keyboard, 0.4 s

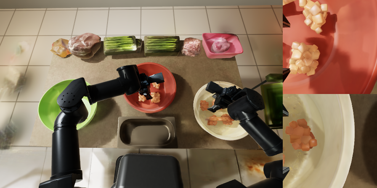R 398 877 282, -20 97 11, 47 0 88, 81. L 29 884 359, 34 94 4, 15 -1 -99, 68. Camera 947, -2 93 37, 100 2 0

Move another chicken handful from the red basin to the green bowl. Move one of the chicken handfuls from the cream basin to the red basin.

R> x1 L> d5 s11 e4 l1 z13
